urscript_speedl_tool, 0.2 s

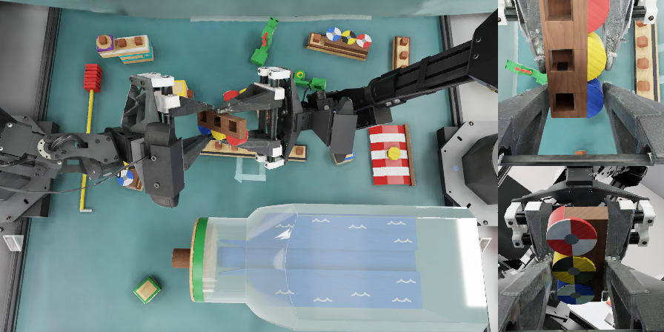R -28 470 161, -87 -40 -28, 1 -59 81, 37. L -62 477 166, 72 57 39, -2 58 -81, 37. Camera 667, 1 98 21, 100 -1 0

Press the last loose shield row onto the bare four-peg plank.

speedl(in_tool([0.000, 0.000, 0.000, 0.00, 0.00, 0.00]), a=5) # right
rq_move(255) # right
speedl(in_tool([0.000, 0.000, 0.000, 0.00, 0.00, 0.00]), a=5) # left
rq_move(62) # left
